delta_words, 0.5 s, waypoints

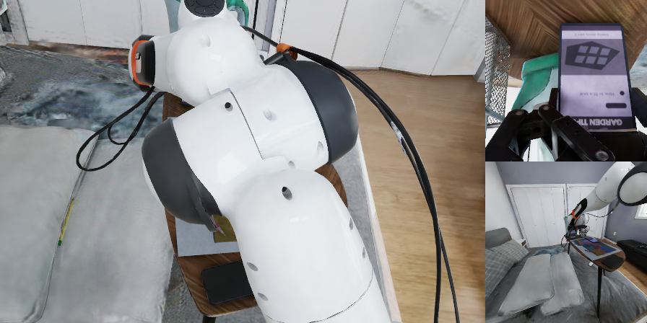R -49 613 920, -5 81 58, -100 0 -10, 75. Camera 702, 7 70 71, 99 -10 0

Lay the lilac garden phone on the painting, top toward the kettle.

R right 5 up 28 near 46 tipaway 0 close 13
